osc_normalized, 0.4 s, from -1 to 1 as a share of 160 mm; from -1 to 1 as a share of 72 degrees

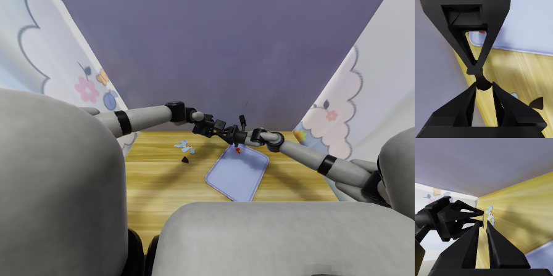R 519 6 116, 48 84 -25, 20 -39 -90, 15. L 526 52 109, 20 -40 -90, -85 39 -36, 31. Base. Camera 64 61 560, 69 1 -72, 0 -100 -1

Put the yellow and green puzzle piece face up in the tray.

[0.011, 0.010, -0.002, -0.002, 0.001, -0.001, 0.99, 0.000, 0.000, 0.000, 0.000, 0.000, 0.000, 0.43, 0.000, 0.000, 0.000]
